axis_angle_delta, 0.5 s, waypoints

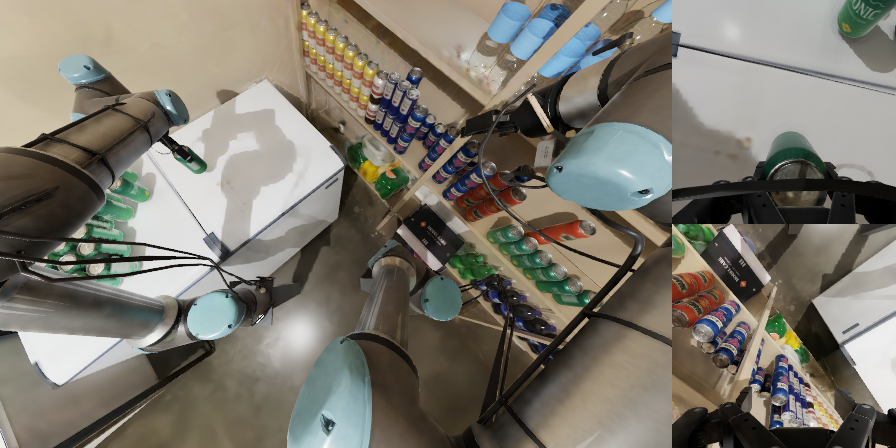R 370 -359 421, 46 0 -89, 0 100 0, 88. L 554 534 127, -1 -1 -100, 65 76 -1, 63. Camera 76 2 768, 27 -5 -96, -6 -100 3

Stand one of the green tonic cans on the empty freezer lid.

left position: 0.2 -0.4 0.3; rotation: 0.18 -0.98 0.07 0.3; gripper: 2.4
